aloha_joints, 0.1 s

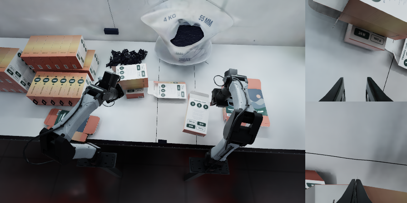R joints -10 97 82 -72 -11 77, 317 -333 135, 7 17 -98, -99 -6 -8, 1. L joints -22 75 67 -49 -6 -49, 319 200 202, 55 -10 -83, 37 -86 35, 25. Camera -171 -16 987, 49 3 -87, 5 -100 -1
[-0.393, 1.313, 1.177, -0.850, -0.113, -0.853, 0.26, -0.175, 1.701, 1.426, -1.256, -0.184, 1.337, 0.01]

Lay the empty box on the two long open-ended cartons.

[-0.519, 1.379, 1.115, -0.751, -0.202, -1.116, 0.26, -0.282, 1.710, 1.437, -1.247, -0.180, 1.382, 0.00]
